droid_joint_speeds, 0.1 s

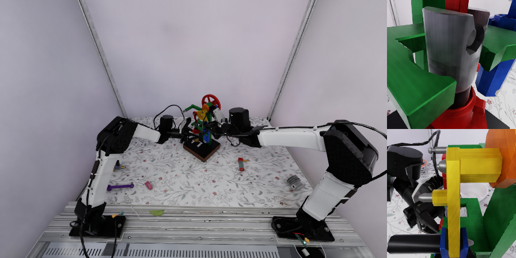R joints 42 97 63 15 -8 -2, 380 -51 228, 64 70 -32, 74 -67 0, 18. L joints -28 135 84 32 58 12, 429 7 122, 4 -99 -16, -100 -5 6, 30. Camera -176 4 666, 77 2 -64, 1 -100 -2

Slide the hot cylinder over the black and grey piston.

[0.00, 0.00, 0.00, 0.00, 0.00, 0.00, 0.84, -0.01, -0.03, -0.03, -0.03, -0.03, 0.00, 1.00]
